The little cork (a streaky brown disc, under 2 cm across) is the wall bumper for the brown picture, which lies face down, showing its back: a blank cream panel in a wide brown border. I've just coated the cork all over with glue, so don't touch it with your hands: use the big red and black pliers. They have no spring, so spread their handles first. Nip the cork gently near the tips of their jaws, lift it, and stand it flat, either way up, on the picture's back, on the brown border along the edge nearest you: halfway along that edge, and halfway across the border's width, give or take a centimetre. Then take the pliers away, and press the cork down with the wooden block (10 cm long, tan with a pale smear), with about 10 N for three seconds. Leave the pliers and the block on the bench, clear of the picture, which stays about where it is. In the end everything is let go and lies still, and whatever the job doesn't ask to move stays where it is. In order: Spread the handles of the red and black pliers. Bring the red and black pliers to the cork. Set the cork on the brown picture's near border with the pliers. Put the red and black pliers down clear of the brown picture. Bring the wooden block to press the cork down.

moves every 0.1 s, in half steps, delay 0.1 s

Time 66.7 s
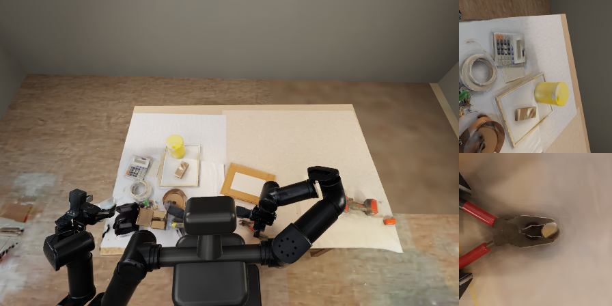C559 R545829333500600499528501596077e603722338 L381760346528559575594500465107e393767245

R499472504
R499472504
R499472504
R497482505
R498494503
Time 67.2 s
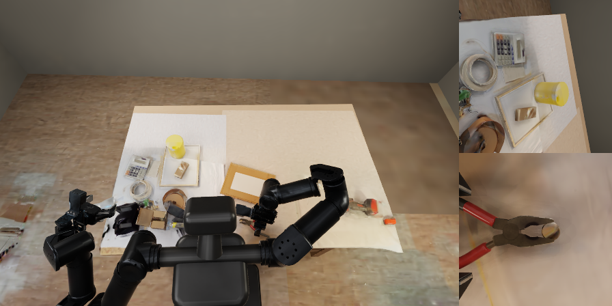C559 R545822334500600499528501596076e604718337 L381760346528559575594500465107e393767245

hold
hold
R499500504e502498497
R497502515501498503500e501496498
R496508531501496506500e500492500
R498510547503496507500e498486503
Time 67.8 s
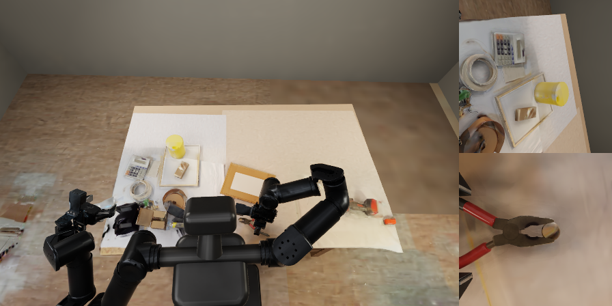C559 R545823336498600499526501597076e604717338 L381760346528559575594500465107e393767245

R499508559504494505500e494482506
R500506568504490505500e492482509
R502504576504488505500e492478509
R508500578503486502500e490476508
R514494579504484501500e490476508
